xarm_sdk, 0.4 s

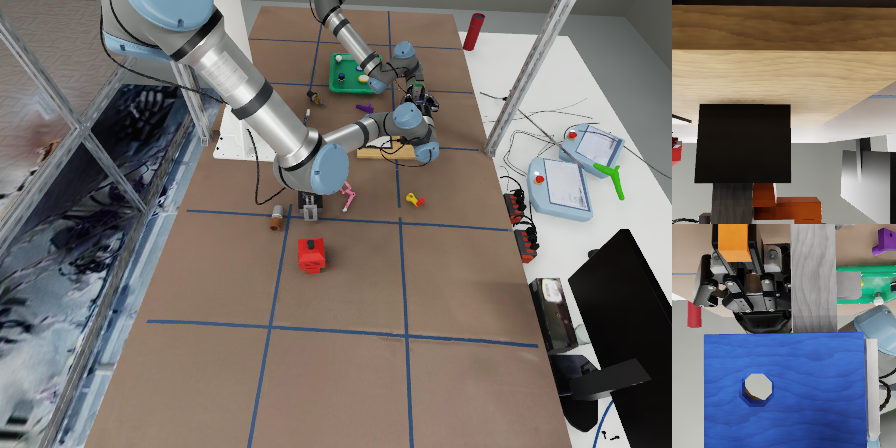R 642 19 243, -4 100 0, -100 -4 -1, 43. L 685 29 103, 7 -98 -17, 100 7 1, 17. Camera 410 -1103 1005, -3 57 -82, 100 6 1
right.set_servo_cartesian([641.6, 18.9, 243.1, -98.6, 89.3, -6.2])
right.set_gripper_position(415)
left.set_servo_cartesian([685.1, 28.6, 102.7, 175.1, 80.2, 89.0])
left.set_gripper_position(168)

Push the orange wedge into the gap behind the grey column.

right.set_servo_cartesian([642.0, 18.6, 243.5, -98.5, 89.3, -6.2])
right.set_gripper_position(417)
left.set_servo_cartesian([684.2, 28.5, 96.6, 172.2, 79.7, 86.1])
left.set_gripper_position(5)
